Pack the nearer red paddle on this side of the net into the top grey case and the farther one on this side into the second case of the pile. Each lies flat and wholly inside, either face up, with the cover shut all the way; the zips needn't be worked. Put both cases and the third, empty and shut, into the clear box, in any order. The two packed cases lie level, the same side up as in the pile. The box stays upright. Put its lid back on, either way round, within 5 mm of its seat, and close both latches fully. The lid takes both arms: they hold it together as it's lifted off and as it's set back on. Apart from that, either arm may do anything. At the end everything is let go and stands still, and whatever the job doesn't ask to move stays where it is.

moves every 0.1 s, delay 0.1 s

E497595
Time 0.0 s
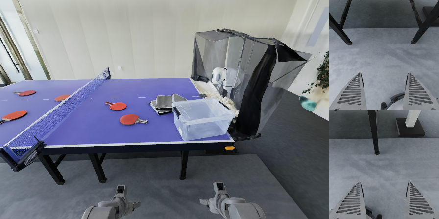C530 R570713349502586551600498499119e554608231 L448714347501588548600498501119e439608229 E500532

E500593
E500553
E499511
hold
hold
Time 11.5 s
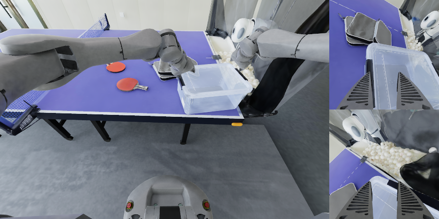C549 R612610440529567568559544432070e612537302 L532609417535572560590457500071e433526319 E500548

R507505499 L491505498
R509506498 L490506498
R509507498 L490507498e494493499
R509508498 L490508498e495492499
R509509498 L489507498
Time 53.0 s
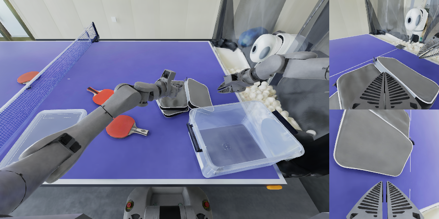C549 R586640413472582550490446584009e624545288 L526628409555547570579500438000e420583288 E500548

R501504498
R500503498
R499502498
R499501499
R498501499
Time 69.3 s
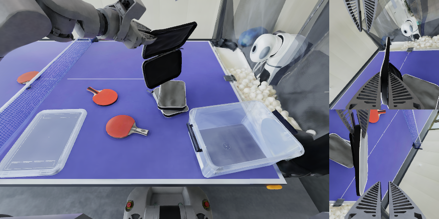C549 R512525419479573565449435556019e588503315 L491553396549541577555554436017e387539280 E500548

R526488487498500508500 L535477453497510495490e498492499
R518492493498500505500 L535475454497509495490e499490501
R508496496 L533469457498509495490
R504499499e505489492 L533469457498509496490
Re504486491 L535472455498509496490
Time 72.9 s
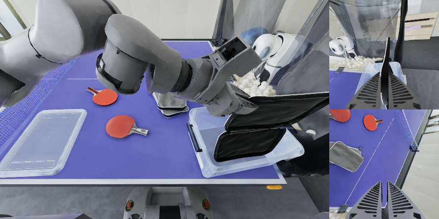C549 R521521415471573561456433559014e600493304 L561570314583552521519510402017e409535306 E500548

L498532507e495530489
L495527516497501501490
L492522531
L491521539498499501490
L491525538497499500490
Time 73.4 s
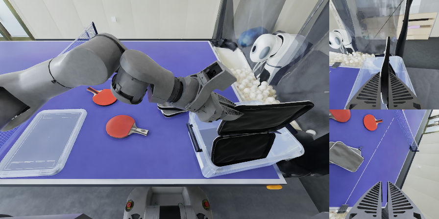C549 R521521415471573561456433559014e600493304 L560583322583552519518506402017e406547301 E500548

L492528536e495512491
L493533532497499500490
L494537527497499500490
L495540523
L496541520498500500490
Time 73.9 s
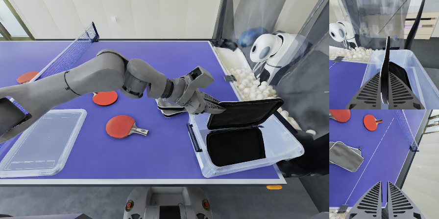C549 R520521415471573561456433559014e600493304 L556598338583552518519503402017e404552298 E500548

L497540514
L498537511498500500490
L500532505e505519494
L500528502e504518494
L501522498498500499490
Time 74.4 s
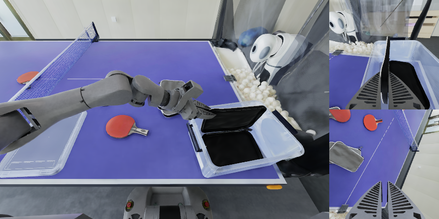C549 R520521415471573561456433559014e600493304 L555616345583553516519501402017e405558296 E500548

L500517499
L501509499
L501504498
L501502498
L501502498
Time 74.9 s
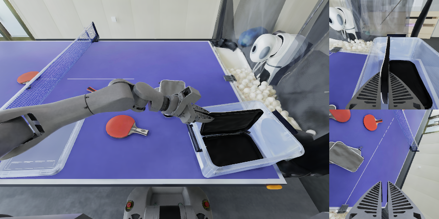C549 R520521415471573561456433559014e600493304 L555621345584552516519500402017e406561295 E500548

L501502498
L500501499
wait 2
L500500499500500500514
hold
L500500500500500500496
L500499500500500500489
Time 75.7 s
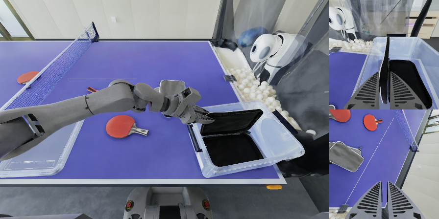C549 R520521415471573561456433559014e600493304 L555622344584552516519499402025e406562295 E500548

L500499500500500500494
hold
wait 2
L500500500500500500514
L500500500500500500514
L500500500500500500509
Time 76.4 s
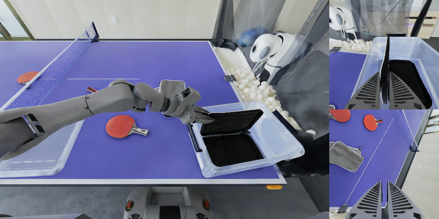C549 R520521415471573561456433559014e600493304 L555622344584552515519499402026e406561295 E500548

hold
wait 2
L486491498
L472482495
L463476495501500501505
L461474494501500501505
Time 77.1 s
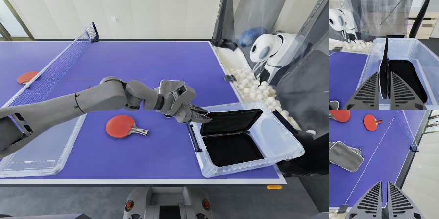C549 R520521415471573561456433559014e600493304 L549617343584552515518499402031e401557292 E500548

L458472496499500504518
L455472498498501507516
L457488506497503517510
L461503511496504525500e516473529
L464505515495506528500e529470542
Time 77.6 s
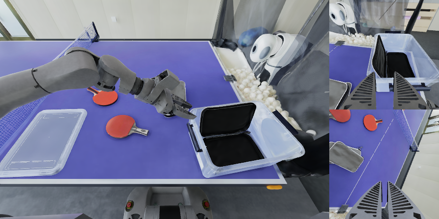C549 R520521415471573561456433559014e600493304 L528608341575566509515496401049e393541289 E500548

L465505516495508527500
L461506518495510525500
L457507519496512524500
L451512518498515518505
L449515516498518511505
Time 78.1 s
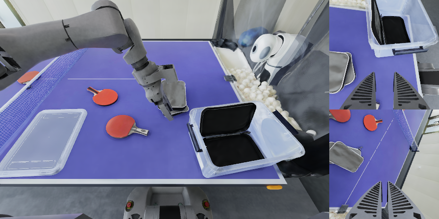C549 R521521415471573561456433559014e600493304 L504619345535593486497486401051e407524305 E500548

L446524508499518502500
L446529504501516494500e474502481
L445535494501512488500e461512469
L447532494503508484500
L454531490502503485500
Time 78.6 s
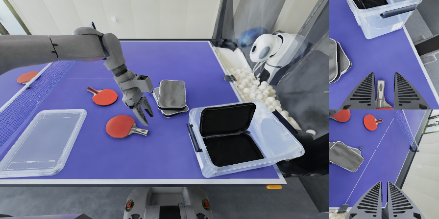C549 R520521415471573561456433559014e600493304 L481632345537590478471489405053e401522300 E500548

L461529487501500486500
L474520491501500491500
L483513492500499494500
L493505496500499497500
L497503498e501497501
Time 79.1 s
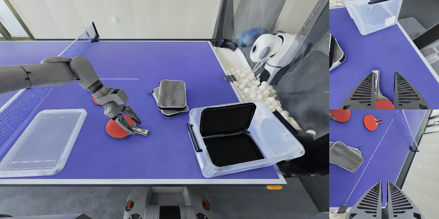C549 R520521415471573561456433559014e600493304 L467641341552583480468497405053e392530290 E500548

Le502496503
L502495505
L502497503
L502498502
hold
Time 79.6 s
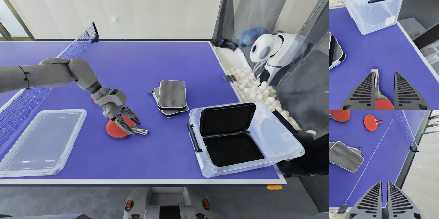C549 R520521415471573561456433559014e600493304 L467642341552583480469497405053e392529290 E500548

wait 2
B506501500
B511500500
B516500500
B519500500
B521500500
B521500499
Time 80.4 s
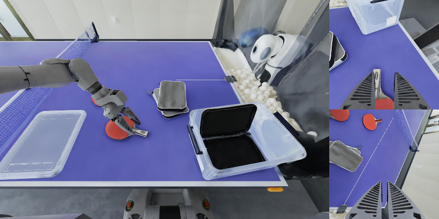C549 R520519414471573562456433560014e598490302 L466640341552583479468496405053e390527291 E500548

B521501499
B521501499
B521501499
B521501499
B521501499
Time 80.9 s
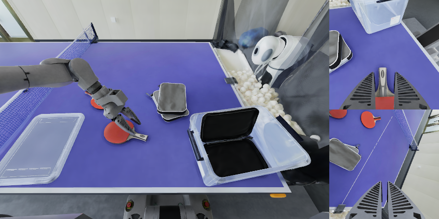C549 R522523410472573562456433560014e600494298 L468643337552583479467497406053e392530287 E500548

B516501499
B512501500
B507501500
hold
hold
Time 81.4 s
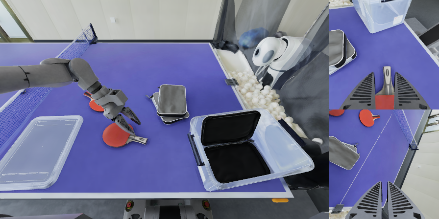C549 R520519413471573561456433560014e599490302 L467639340552583479468497405053e391526290 E500548

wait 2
L492504496500499497500
L484508493500498495500
L479513490499497494500
L480513490499497494500
L487509493500499497500
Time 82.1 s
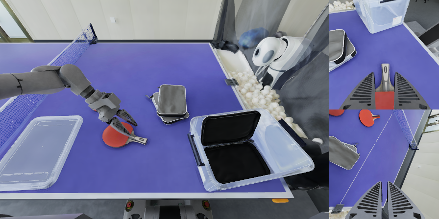C549 R520519413471573561456433560014e599490302 L461642338560578481470499404053e389528287 E500548

L494505496
L498502498
L498502498
L498502498
L499502498
hold
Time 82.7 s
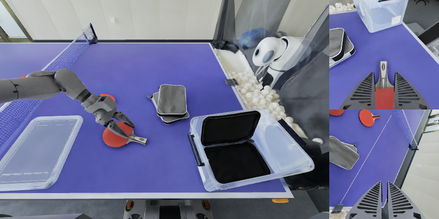C549 R520519413471573561456433560014e599490302 L459643337560578481471500404053e388530286 E500548

hold
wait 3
L501505500500499500500
L503511500499498500500
L506523499499497500500
L509532499499496500500
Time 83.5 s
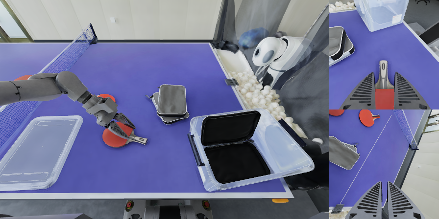C549 R520519413471573561456433560014e599490302 L460646337561578482472500404053e389531287 E500548

L508530496499498500496
L507523496
L505515497
L504512497
L502507498
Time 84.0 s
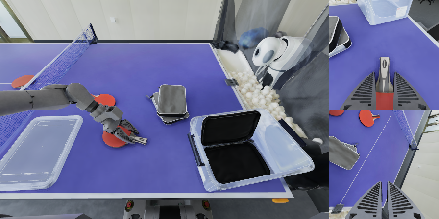C549 R520519413471573561456433560014e599490302 L463657337561577483475499403049e392537290 E500548

L501503499
L501500500500500500460
L501500499500500500460
L500500499500500500470
L499500500500500500470
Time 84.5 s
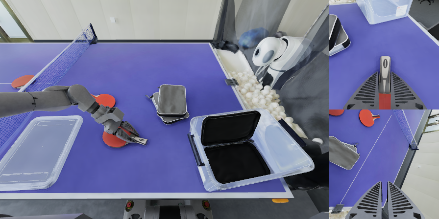C549 R520519413471573561456433560014e599490302 L464659336561577483475499403031e392537290 E500548

L499500500500500500470
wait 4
L500492499
L500485500
L505469500
L509456500
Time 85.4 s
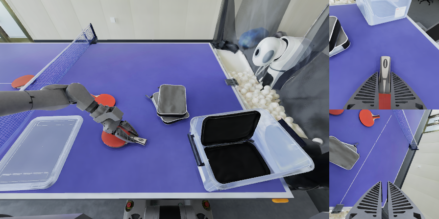C549 R520519413471573561456433560014e599490302 L464655335561577482474498403031e391535288 E500548

L525448497501497499490
L538446494501495499490
L547447490500494498490
L548449489500494498490
L550452487501495499490
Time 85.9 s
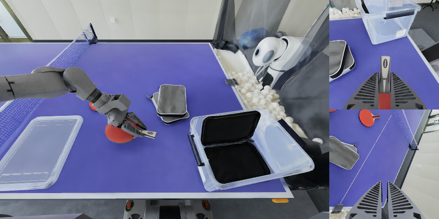C549 R520519413471573561456433560014e599490302 L480632331563576486481498402031e385525281 E500548

L551454486501495500490
L553457485501495500490
L555460484501495500490
L557464483501495499490
L558467482501496500490e515494524
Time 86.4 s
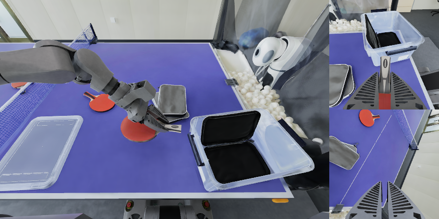C549 R520519413471573561456433560014e599490302 L506611325566575493492498400031e386518282 E500548

L560472482501496500490e522498533
L561481477500496500490
L563485478500496500490
L565486481501496500490
L567490484501496500490
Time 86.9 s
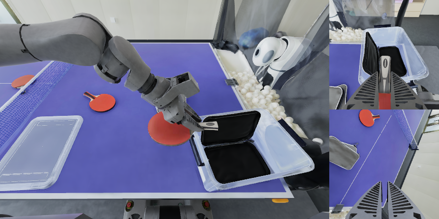C549 R520519413471573561456433560014e599490302 L537599318567574501503498400031e400516299 E500548

L569494485501496500490e565512542
L570499486501496500490e570517536
L570506483500496500490
L570511485499496499490
L571512487499496498490
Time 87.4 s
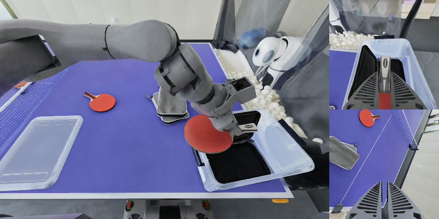C549 R520519413471573561456433560014e599490302 L570600315566575509514500401031e431521317 E500548

L567519489499496499490
L564524491499497499490e564528497
L548539497e545537493
L532555498
L518561499
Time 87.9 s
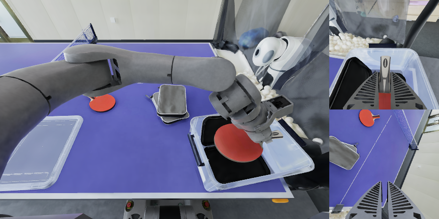C549 R520519413471573561456433560014e599490302 L598615315566574513519500402031e460533318 E500548

L515557501
L509548499
L505540497e505530490
L503525498e502523492
L501517496
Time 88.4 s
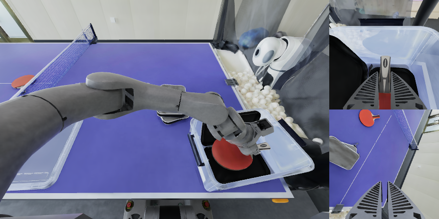C549 R520519413471573561456433560014e599490302 L602640316566574513519500402031e466547314 E500548

L501507498
L502501498
L503498499
L502498499
L501498499
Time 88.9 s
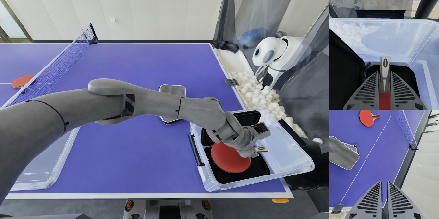C549 R520519413471573561456433560014e599490302 L602643315566574512519499402031e466550313 E500548

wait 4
L500505496500500499490
L500511492501501497490
L498518489500502497490
L498519489500503498490
L493513493
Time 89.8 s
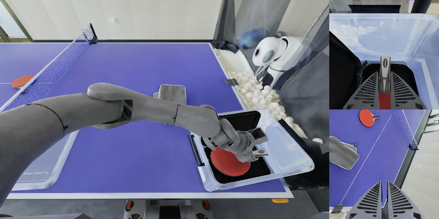C549 R520519413471573561456433560014e599490302 L602647312569571511517499401031e464553313 E500548

L488507497
L489505498499500501490
L491507499499500502490
L496510499499500505490
L498514498499500507490
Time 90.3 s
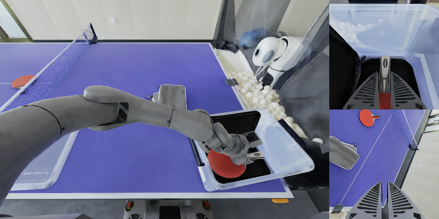C549 R520519413471573561456433560014e599490302 L599651311568572510516499401031e463555312 E500548

L501511500500500506490e515501495
L501510500500500505490e512502495
L500508498499500503490
L500503498
hold
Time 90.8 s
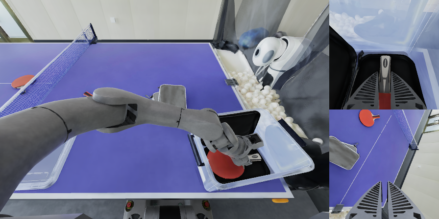C549 R520519413471573561456433560014e599490302 L599656311563577510517499401031e468555311 E500548

hold
L499501499
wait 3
L500500500500500500508
hold
hold
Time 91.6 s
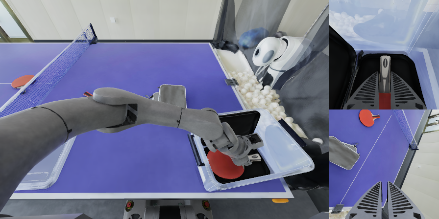C549 R520519413471573561456433560014e599490302 L599656311563577509516499401031e468555311 E500548

hold
hold
L499494499500500500517
L498488499500500500517
L494469500501500500511
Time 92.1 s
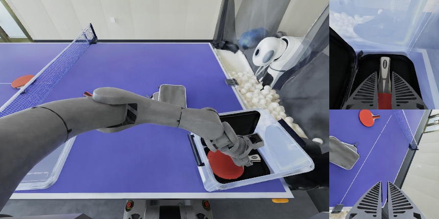C549 R520519413471573561456433560014e599490302 L599655310563577509516498401041e467554312 E500548

L490454501
L484447508501501502500
L478447516501501503500
L472446527502501504508e476472511
L467447533502501505508e475469509
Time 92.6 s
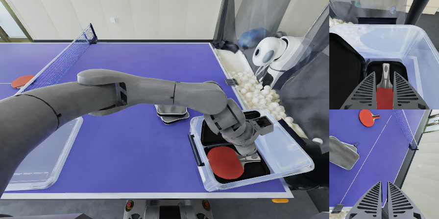C549 R520519413471573561456433560014e599490302 L593630313561578508516498401048e460543316 E500548

L463450533501501506508
L464448534501501506505
L469458542502501505505
L473470550502501504500
L480493558e491468499
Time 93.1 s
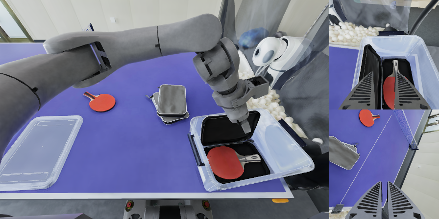C549 R520519413471573561456433560014e599490302 L578607328555583506513498401058e451526320 E500548

L487509561e498478499
L495519539
L499525512
L503515480500499499494
L505500462500500499494
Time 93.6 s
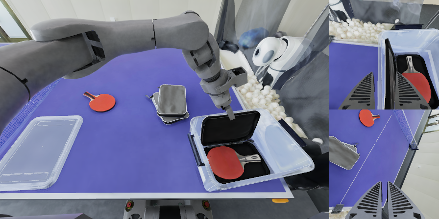C549 R520519413471573561456433560014e599490302 L573613344554584508514500401057e449521320 E500548

L505498452500501500492
L504502452
L505509452e506509499
L505515453e508510499
L507520459500500500517
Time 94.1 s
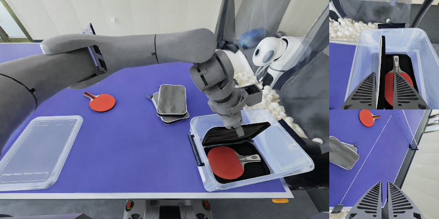C549 R520519413471573561456433560014e599490302 L576615323554584508514500401048e450528319 E500548

L507526460499500500517
L506533463499501500525
L505536467499501499517
L504534475500500499517e505534493
L503531479500499499510e504532492
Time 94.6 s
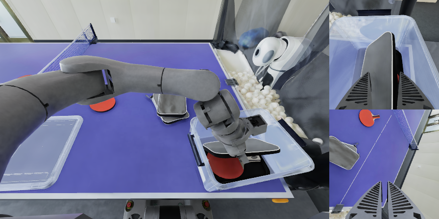C549 R520519413471573561456433560014e599490302 L578630306554584507514500401080e454539318 E500548

L503529481500500500509
L503525483500500500505
L503517485
L503512485
L503497488
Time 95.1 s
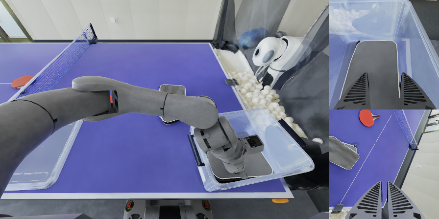C549 R520519413471573561456433560014e599490302 L579642298553584507514500401089e456549315 E500548

L503485491
L502471496500500499493
L500463502500501500493
L499470505501501500494
L499482505
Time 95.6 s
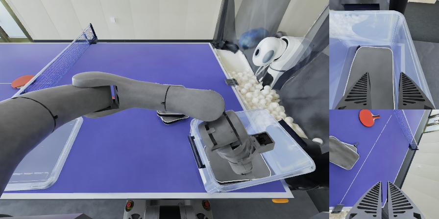C549 R520519413471573561456433560014e599490302 L580631295554584506514498401082e457546316 E500548

L499492501
L499497501
hold
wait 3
R500505498499501498500 L498492502
R500512497497502496500 L496486502
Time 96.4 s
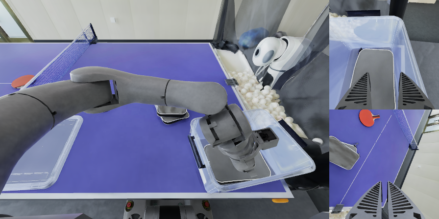C549 R520519413472574561456433560014e598490303 L580628296554584507514499401081e456542317 E500548

R499527493493503490500 L492470505
R500537491490504486500 L488457507e488459507
R499551489488504481500 L477459524503496498490e469460506
R500562488486504478500e449493516 L468465541504493495490
R500569488488502480500e456500514 L459476550504490494485
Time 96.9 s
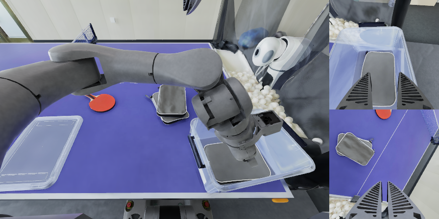C549 R523542409498588547447460574014e586489308 L571610303556582510517501401070e445531318 E500548

R499564489491500483500 L454484553504489494490e433492489
R505569489493500489500 L453490553503489494484e432496482
R509572491495499494500 L452490555503488493490
R514571492498499500500e519513501 L451495554503488493484
R518570493500500504500e531514497 L450500552503488494490
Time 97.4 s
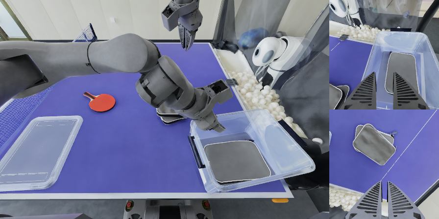C549 R525572405512592538441476577014e578494313 L551603327561575525533504406045e417529311 E500548

R519566492503500510500 L450505551503488494484
R521568491504500515500 L451507551502488493490
R526569491506500519500 L450512549502488493484
R527568491507500522500 L450515550503488494490
R526564490506501524500 L451519548502489494488e476513464
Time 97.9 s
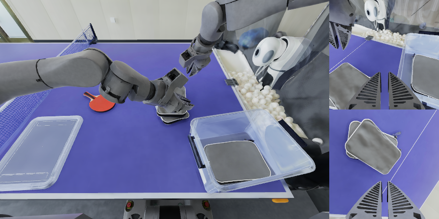C549 R534605403490588547447456573014e601507306 L527605352563566541550506414016e394532293 E500548

R524559489506501524500e553562453 L452521549502489494494e481514469
R520548491505501520500e537552458 L452532544501489494492
R518542490503501516500 L454531545502489494500
R512527494502501511500 L455534544502489494500
R509519494501501506500 L456535544503490494500
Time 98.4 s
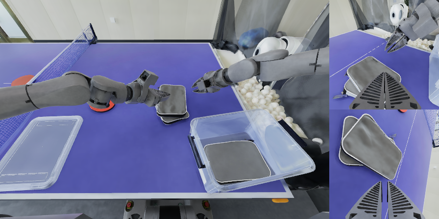C549 R543627401462574555467433567014e622530289 L504615377561556556566504425000e387538281 E500548

R504509497 L459538541503491494500
R502505498 L462538539502491495500
L470534531501493496500
L477528525502494496500e508524501
L486519516502496497500e506519499
